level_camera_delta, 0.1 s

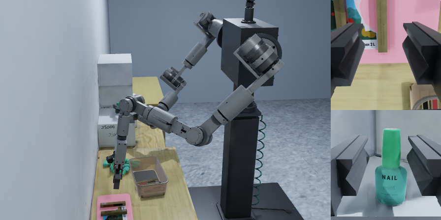R -287 793 2249, -66 -5 75, 75 -1 66, 35. L -206 852 1438, -15 99 -2, -16 0 99, 34. Camera 972, 0 34 94, 100 0 0

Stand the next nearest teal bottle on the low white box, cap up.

R502497496500500500501 L500500500500500500502
